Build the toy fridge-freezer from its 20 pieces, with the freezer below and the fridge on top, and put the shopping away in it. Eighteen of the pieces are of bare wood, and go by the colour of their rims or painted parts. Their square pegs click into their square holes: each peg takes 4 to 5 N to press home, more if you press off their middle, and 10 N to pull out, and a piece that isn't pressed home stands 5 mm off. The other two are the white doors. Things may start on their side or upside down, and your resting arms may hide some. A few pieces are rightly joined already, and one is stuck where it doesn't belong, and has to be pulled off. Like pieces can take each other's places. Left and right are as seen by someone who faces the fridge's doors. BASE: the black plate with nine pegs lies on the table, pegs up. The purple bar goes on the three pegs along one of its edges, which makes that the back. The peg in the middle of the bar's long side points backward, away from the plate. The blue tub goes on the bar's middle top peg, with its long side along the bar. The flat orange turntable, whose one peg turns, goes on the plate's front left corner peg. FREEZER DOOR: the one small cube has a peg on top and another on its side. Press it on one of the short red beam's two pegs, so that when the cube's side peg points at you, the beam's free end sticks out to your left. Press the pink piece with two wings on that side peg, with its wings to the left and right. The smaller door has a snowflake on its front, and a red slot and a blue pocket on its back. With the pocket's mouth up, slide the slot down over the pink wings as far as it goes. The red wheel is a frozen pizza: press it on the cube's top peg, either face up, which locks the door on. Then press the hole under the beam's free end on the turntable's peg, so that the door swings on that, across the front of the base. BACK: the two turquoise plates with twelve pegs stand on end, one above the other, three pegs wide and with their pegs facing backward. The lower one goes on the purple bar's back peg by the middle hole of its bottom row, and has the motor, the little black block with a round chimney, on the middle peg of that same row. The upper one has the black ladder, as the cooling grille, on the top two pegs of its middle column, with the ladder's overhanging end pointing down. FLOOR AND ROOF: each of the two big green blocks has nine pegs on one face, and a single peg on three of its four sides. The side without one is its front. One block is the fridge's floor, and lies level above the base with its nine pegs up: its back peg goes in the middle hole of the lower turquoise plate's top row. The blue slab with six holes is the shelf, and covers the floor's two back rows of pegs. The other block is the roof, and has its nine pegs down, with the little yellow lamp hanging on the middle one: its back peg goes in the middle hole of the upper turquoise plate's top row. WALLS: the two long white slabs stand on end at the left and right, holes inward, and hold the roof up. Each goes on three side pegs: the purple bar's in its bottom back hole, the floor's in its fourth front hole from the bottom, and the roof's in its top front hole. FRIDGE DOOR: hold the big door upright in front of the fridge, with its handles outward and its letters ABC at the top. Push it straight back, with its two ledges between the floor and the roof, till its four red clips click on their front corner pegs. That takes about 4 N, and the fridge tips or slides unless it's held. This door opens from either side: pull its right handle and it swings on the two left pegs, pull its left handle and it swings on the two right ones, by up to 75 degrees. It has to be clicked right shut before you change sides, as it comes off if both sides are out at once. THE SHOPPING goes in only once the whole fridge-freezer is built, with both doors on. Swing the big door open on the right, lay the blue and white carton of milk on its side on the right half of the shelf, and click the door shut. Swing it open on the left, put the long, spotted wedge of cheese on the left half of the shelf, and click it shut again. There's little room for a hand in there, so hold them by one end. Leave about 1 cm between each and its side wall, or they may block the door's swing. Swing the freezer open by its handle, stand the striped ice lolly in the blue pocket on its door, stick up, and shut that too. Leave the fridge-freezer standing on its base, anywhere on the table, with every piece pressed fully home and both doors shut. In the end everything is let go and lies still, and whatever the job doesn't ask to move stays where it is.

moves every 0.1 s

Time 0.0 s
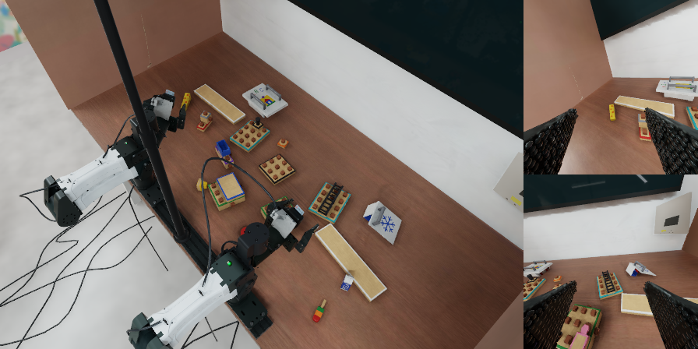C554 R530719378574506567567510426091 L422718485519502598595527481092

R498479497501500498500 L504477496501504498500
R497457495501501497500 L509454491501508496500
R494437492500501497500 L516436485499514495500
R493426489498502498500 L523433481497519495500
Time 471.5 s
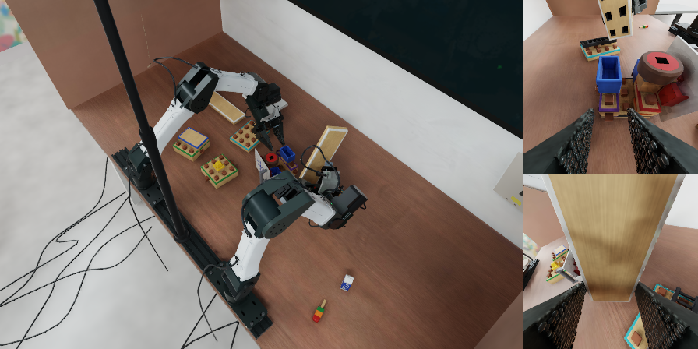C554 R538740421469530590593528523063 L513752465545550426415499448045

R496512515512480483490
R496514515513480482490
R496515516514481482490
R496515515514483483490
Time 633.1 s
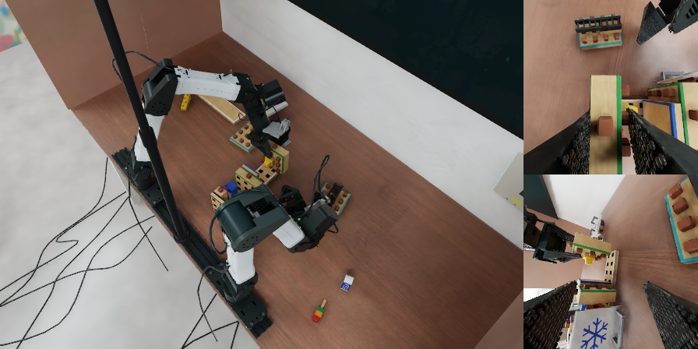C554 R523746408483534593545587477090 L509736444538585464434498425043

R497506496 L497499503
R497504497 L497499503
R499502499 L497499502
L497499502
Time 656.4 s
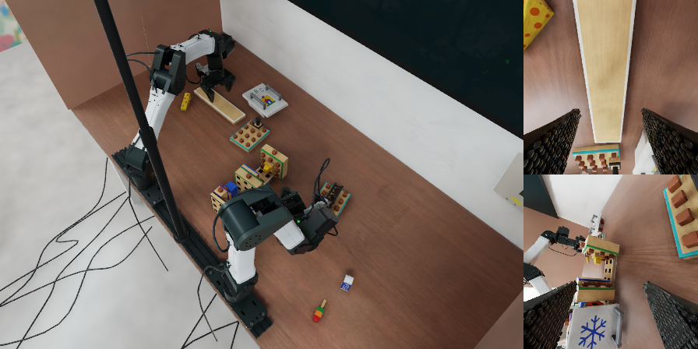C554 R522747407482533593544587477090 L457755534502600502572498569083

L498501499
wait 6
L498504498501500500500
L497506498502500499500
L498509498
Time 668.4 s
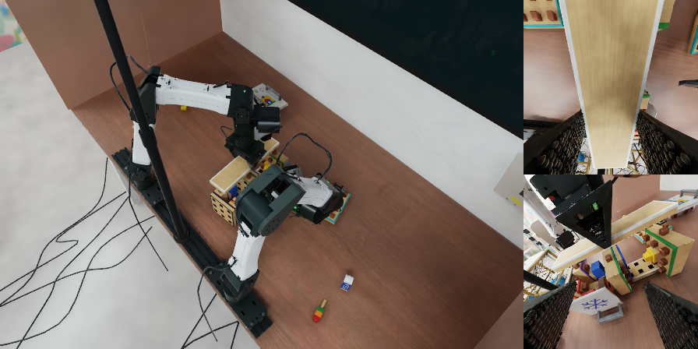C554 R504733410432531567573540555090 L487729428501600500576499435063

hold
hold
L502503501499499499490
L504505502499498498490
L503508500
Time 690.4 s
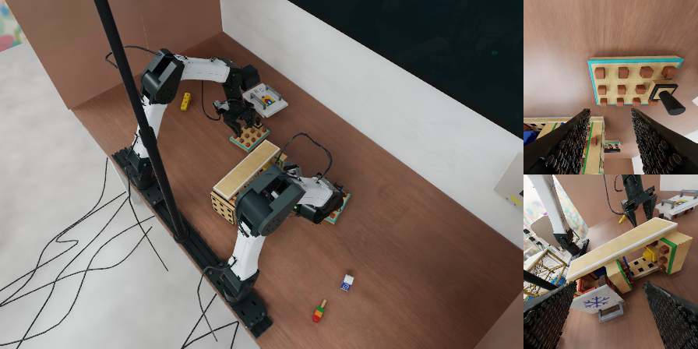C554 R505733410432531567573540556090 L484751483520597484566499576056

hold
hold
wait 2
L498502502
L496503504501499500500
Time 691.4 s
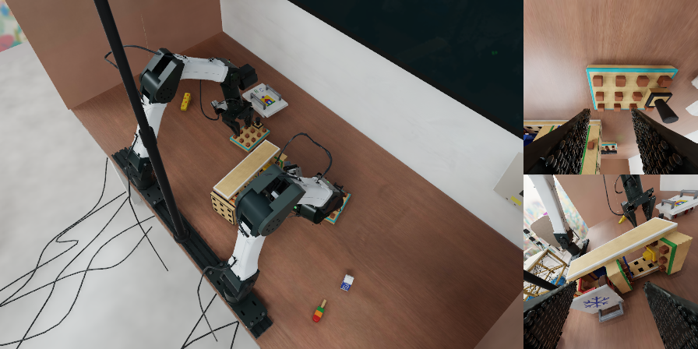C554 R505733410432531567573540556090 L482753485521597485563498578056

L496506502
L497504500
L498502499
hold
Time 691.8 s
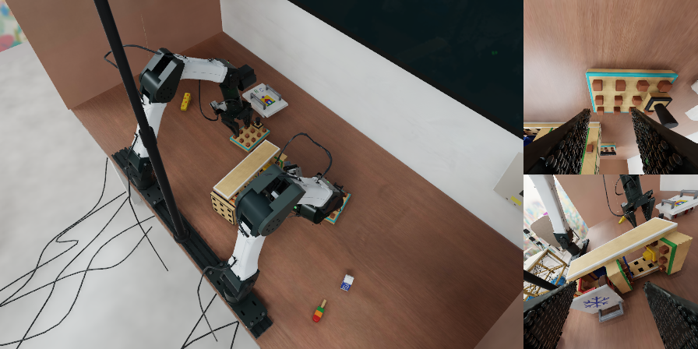C554 R505733410432531567573540556090 L482754486521597485562498578056

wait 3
L500503498
L502505496
L503509496
L503511495
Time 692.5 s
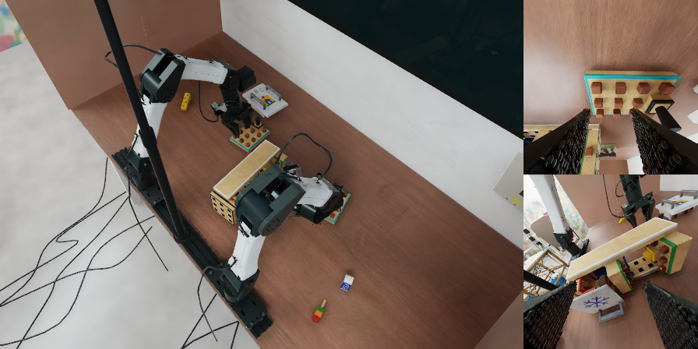C554 R505733410432531567573540556090 L482756486522597486562498578056

L503509495
L502508495
L504507496
L503507495501501501500
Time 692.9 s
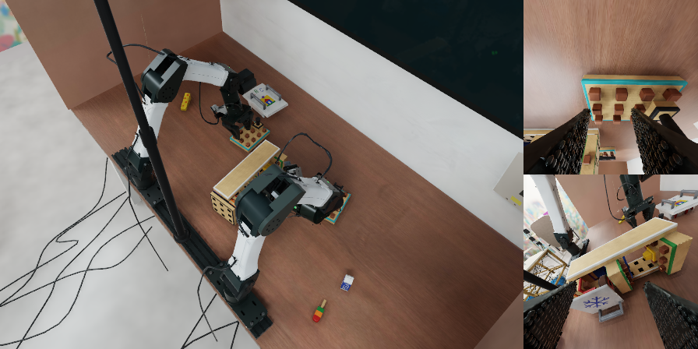C554 R505733410432531567573540556090 L482758486522597486562498579056

L503508494
L504507494
L503506495
L503505495
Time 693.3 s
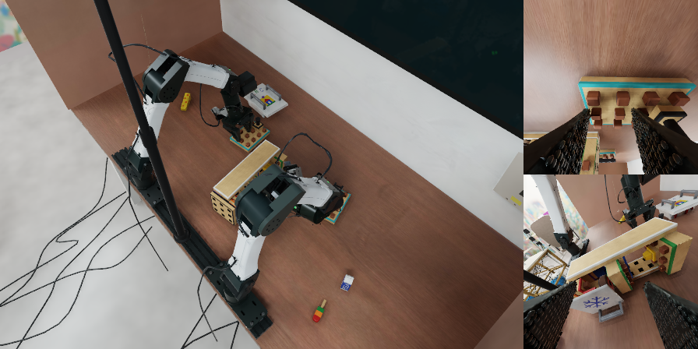C554 R505733410432531567573540556090 L482760486522597486562498579056

L502503496
L502502496
L502501496
L502501496
L502501496
L502501496
L503501496
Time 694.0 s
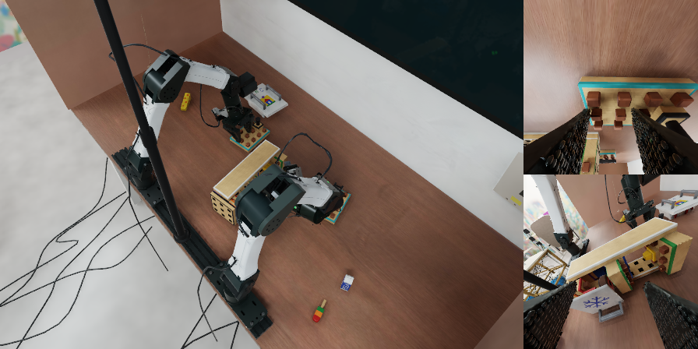C554 R505733410432531567573540556090 L483761485522597485562498578056

L502501497
hold
hold
hold
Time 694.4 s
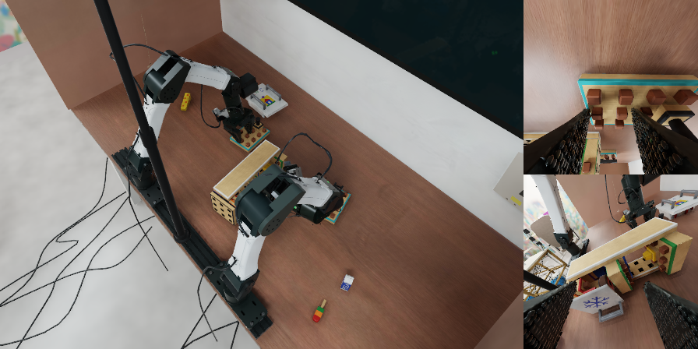C554 R505733410432531567573540556090 L483761484521597485563498578056

L500500500500500501460
L500500500500500500460
L500500500500500500460
L500500500500500500460
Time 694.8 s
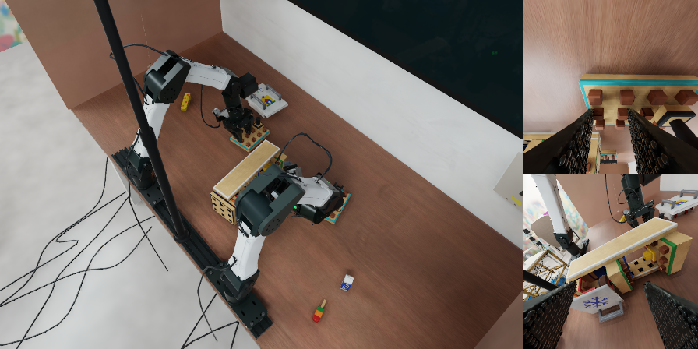C554 R505733410432531567573540556090 L483761484521597485562498578045

L500500500500500500460
hold
R501501500 L503485502501501499490
L506471503502501497490
L505457504502504496490
L506445505504507493490
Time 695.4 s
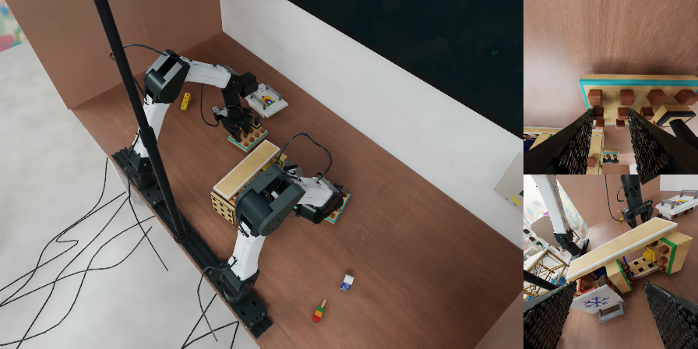C554 R505733410432531567573540556090 L481758483517597482563503578045

L507436504505513488490
L508430501505519485490
L509443501505517485490
L508450500504519484490
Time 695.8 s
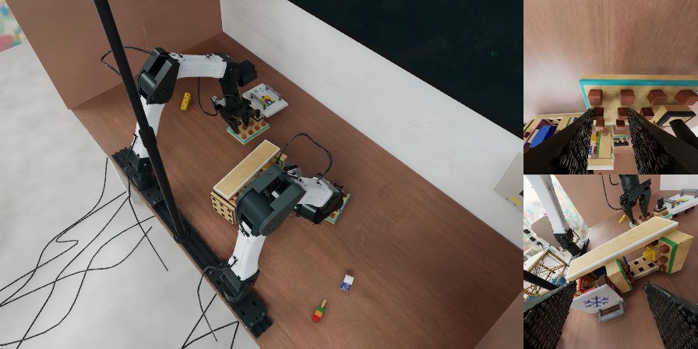C554 R504733410432531566573540555090 L481746481519596481572500569045

L504453497503522485490
L502450495503525483490
L504448497505526480490
L504449496505526478490
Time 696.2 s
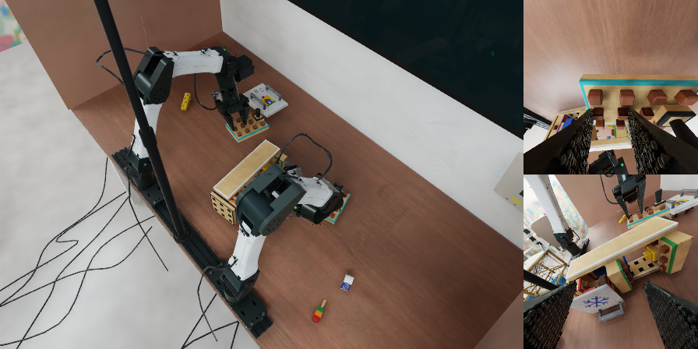C554 R504733410432531566573540556090 L479738477522594473586495551045

L503451494505526478490
L502454493504526478490
L502455493505526478490
L502457492505526477490
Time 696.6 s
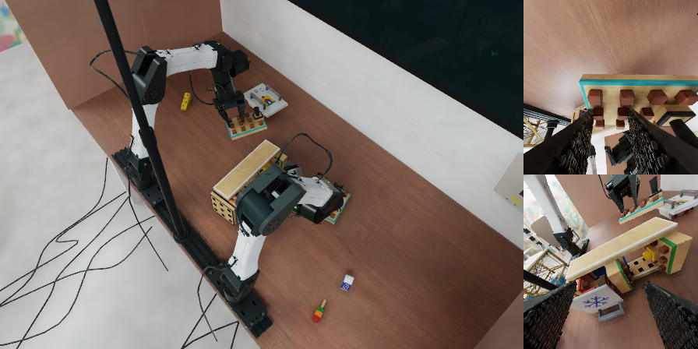C554 R505733410432531566573540556090 L478732474526591467594484529045

L502458491505526477490
L500461490505525476490
L500464489505525476490
L498465488505524476490
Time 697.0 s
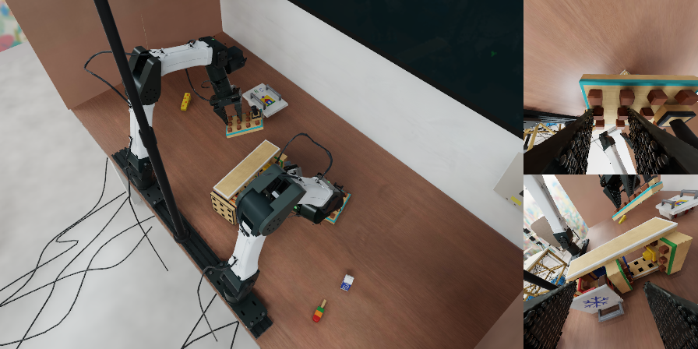C554 R505733410432531566573540556090 L476726471531587462595469507045

L497468486505524476490
L496471486504524476490
L496472486504524476490
L497473486505523475490
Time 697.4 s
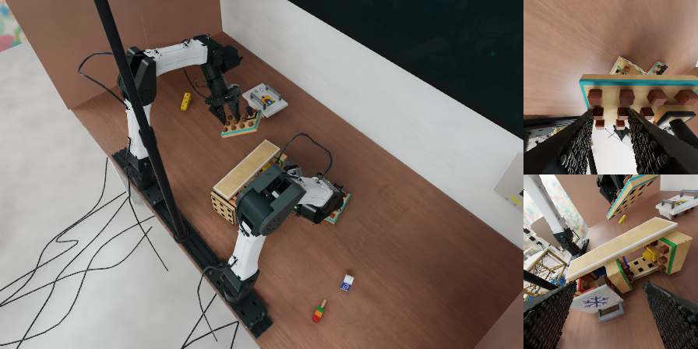C554 R505733410432531566573540556090 L475722467536582456588454485045

L497474485506522474490
R498493501500498497500 L497475487505519476490
R496488501500496494500 L499476489505516478490
R495485502500495492500 L500478492504513481490
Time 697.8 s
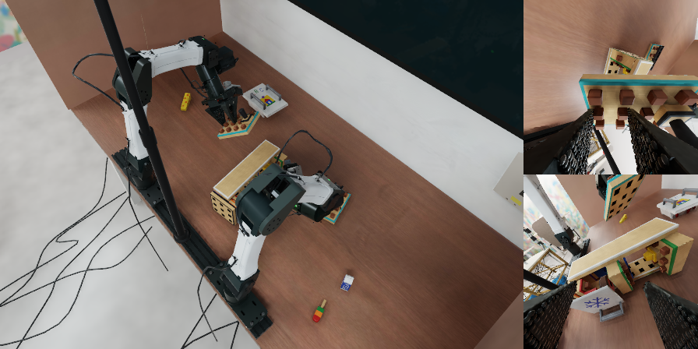C554 R504732410431533565572540556090 L473721464540578452576443469045

R494485501501495491500 L500479492503510483490
R495485500502495491500 L500480494503508485490
R496488499502496493500 L500480495502506487490
R495491500502495491500 L499480494503507485490
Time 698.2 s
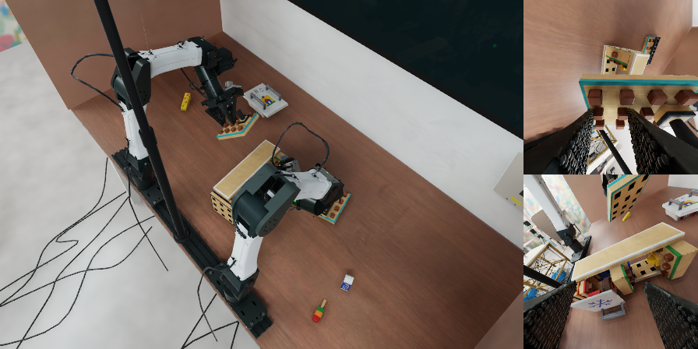C554 R503729411430536562571537559090 L473720462541576450569438462045

R493493501501493489500 L499480493503508483490
R491493502501491487500 L498480492504510482490
R492494501501492488500 L500480493504509482490
R495495499501494491500 L501480495503506485490
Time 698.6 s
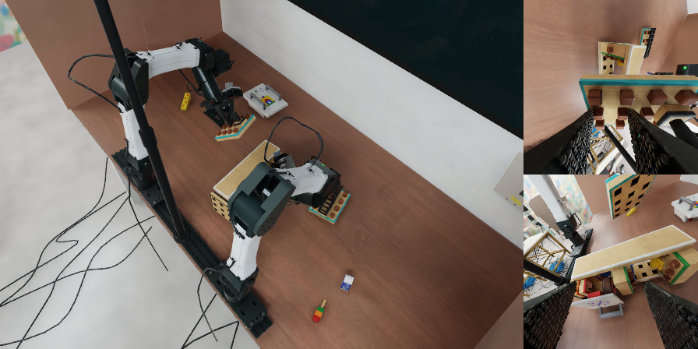C554 R501728412429542556569531565090 L471720460543574448561434456045

R498496498501497494500 L502481497502504487490
R500496499502498495500 L502481498502502489490
R499495499502499496500 L502482498502501490490
R499495499502499496500 L502482498501500491490
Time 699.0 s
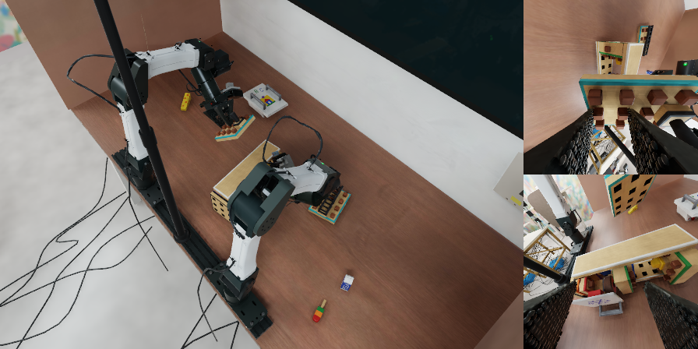C554 R500728411429544555569530566090 L471720460543573447558433455045

R499495499502499497500 L502481499501500491490
R499495500502499497500 L502482499501500491490
R499494500502500497500 L502482499501500491490
R499495500502500497500 L502481499501500491490
R499495499502500497500 L502482499501500491490
R499495499502500497500 L502482499501500491490
R499495499502499497500 L502482499501500491490
R499495499502500497500 L502482499501500491490
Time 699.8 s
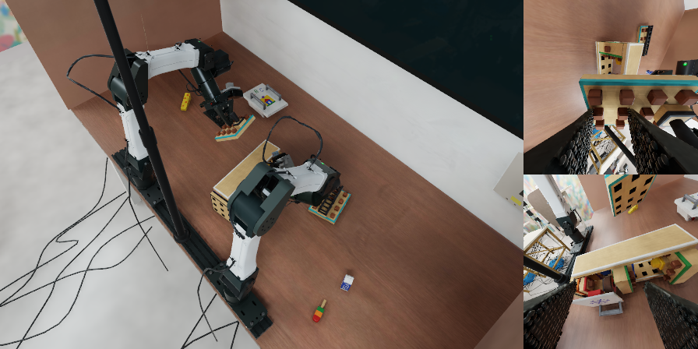C554 R500728411429544554569530566090 L471719460544573447558432455045

R499495500502500497500 L502482499501500491490
R499495500502500497500 L502484499501501492490
R499495499502500497500 L502490499501501495490
R499495499502500497500 L502495500
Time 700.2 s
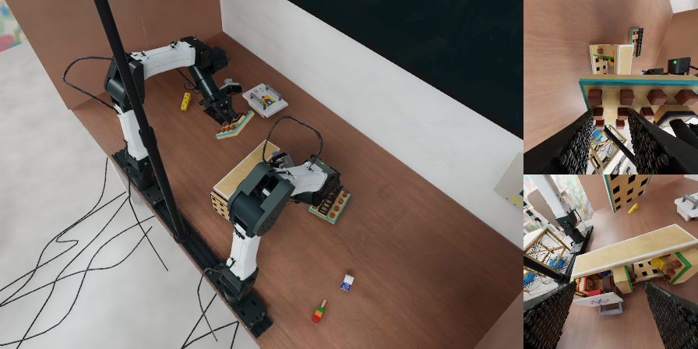C554 R500728411429544554569530566090 L471716460548571448554429454045

R499495500502500497500 L501496500
R499494500502500497500 L501497500
R499495499502500497500 L501497500
R499495499502500497500 L501497500
R499495500502500497500 L501497500
R499495499502500497500 L501497500
R499495499502500497500 L501497500
R499495500502500497500 L501497500
R494494501501494491500 L499498497502505494490
R489494502501489486500 L498499493504510488490
R486493503501485481500 L496501490506514483490
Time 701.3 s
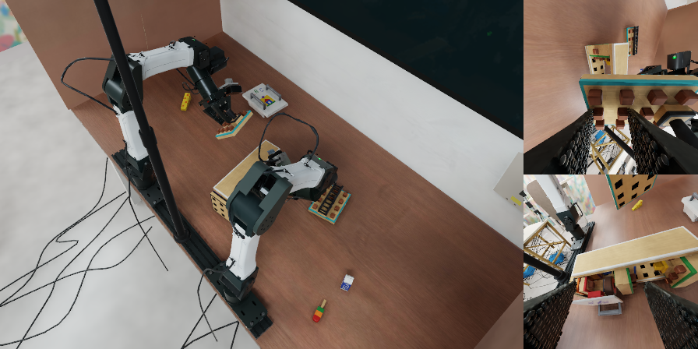C554 R498728412428549549566526571090 L471715458550568447546427449045

R486494502500484479500 L495503489507515481490
R487495502500484478489 L495505489507516480490
R488497501500484478489 L496505489508516480490
R489497501500485478477 L496507489508516479490
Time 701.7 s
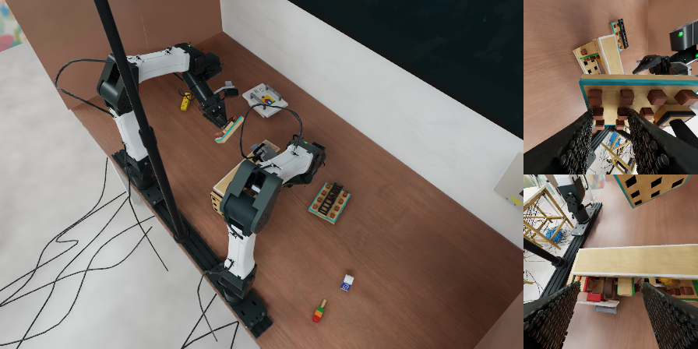C554 R493727414431562536556515582076 L469717455555562444523425438045

R490497501500485478482 L496507489508515479490
R490496501500484478474 L496508489509515478490
R491496501500484478482 L496509489509514478490
R491497501499484479475 L496510489509514478490
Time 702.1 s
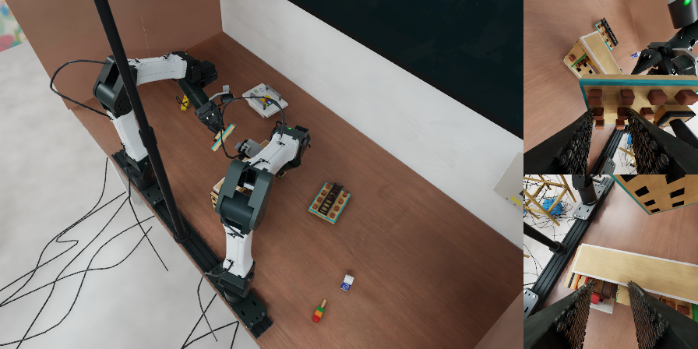C554 R487727416439576523542507591042 L468720452559556441497429430045

R492498501499485479482 L496511489509513478490
R493499502499485479474 L496513490510512477490
R493501502499485479482 L495514489510512477490
R494501502499484479480 L495515489510511477490
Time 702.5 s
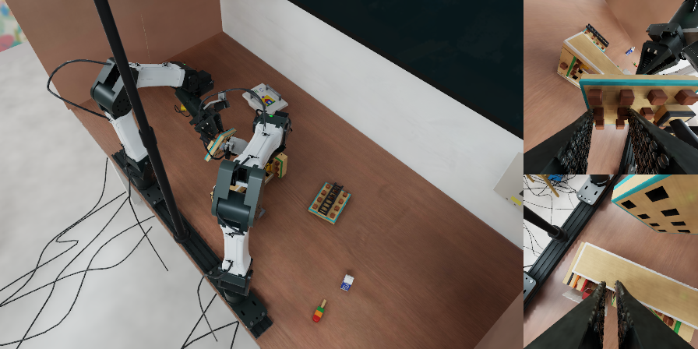C554 R482726417451586512525500597006 L466725449563549439474440424045

R494502502498484478488 L496516489510510477490
R495503503498485478500 L495518489510510477490
R496503503498485478500 L495520489509509478490
R501503501498490484500 L495522489510508478490
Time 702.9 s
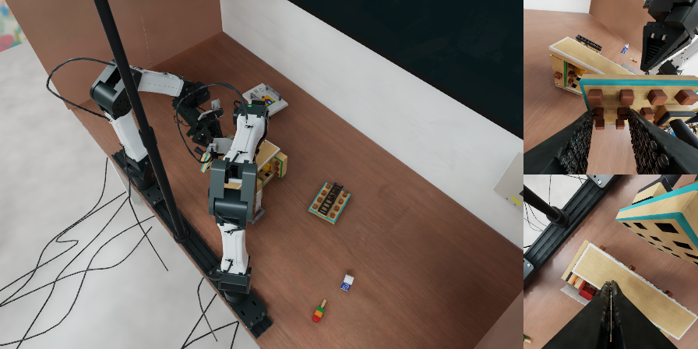C554 R478726418467594504508499600000 L465731446568541439454459421045

R505503501499495490500 L495524489509508479490
R507503500500499494500 L494528489508507480490
R506501500500500496500 L494531489508507479490
R505501500500500497500 L494533489507505481490
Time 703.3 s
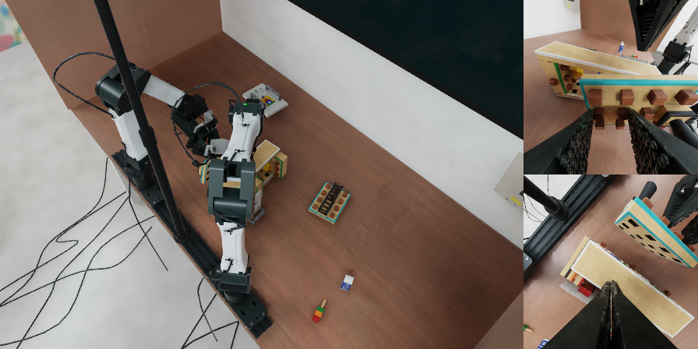C554 R478726418472596502505499600000 L464739444571535439442479421045

R504500500 L494530489506504484490
R503500500 L494526490504503488490
R503500500 L495521492501502491490
R503500500 L499516491500502494490
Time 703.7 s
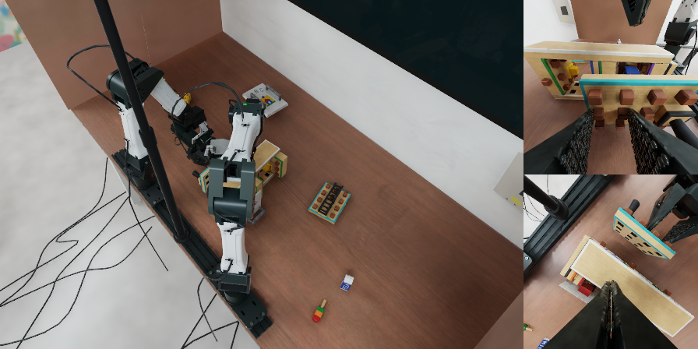C554 R478726418472596502505499600000 L463749442574529439436499423045

R503500500 L501512489499501496490
R503500500 L502509487497501498490
R502500500 L500507485493501502490
L501505485491501504490
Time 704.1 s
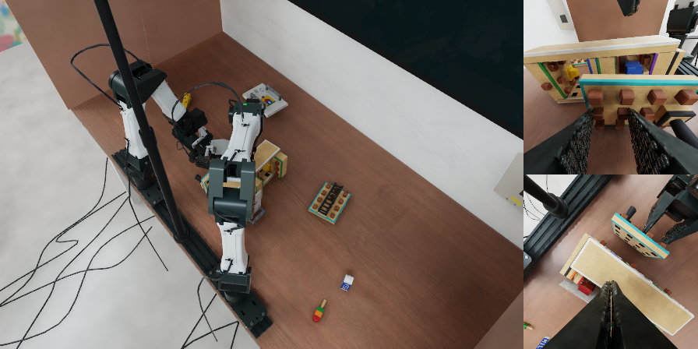C554 R479727418473596502505499600000 L464751441575527440436509424045

L502504486491500505490
L502504486491500505490
L501503486490500506490
L500502489491500506490
